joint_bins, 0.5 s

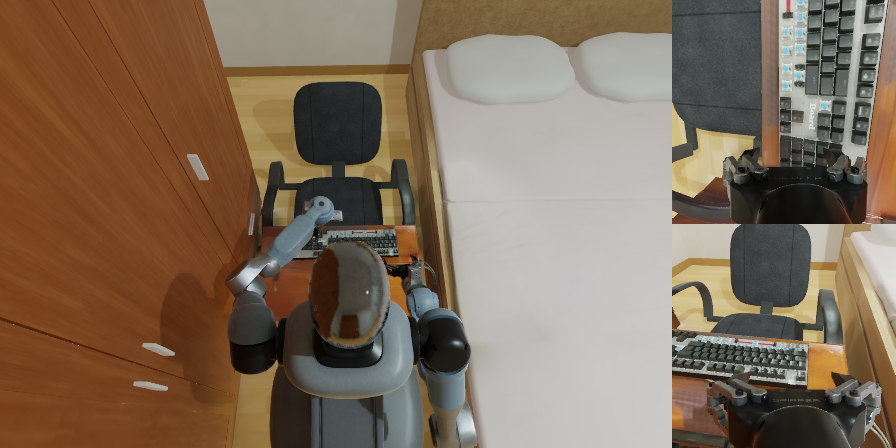R joints -89 80 30 116 6 -31 -5, 410 -205 140, 79 13 -60, 15 -99 -2, 104. L joints 17 -75 22 -68 60 41 80, 554 129 74, 20 17 -97, -98 -2 -20, 84. Camera -166 15 1526, 46 1 -89, -1 -100 -1

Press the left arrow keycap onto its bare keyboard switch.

128 128 128 128 128 128 128 255 146 129 113 109 164 128 136 209
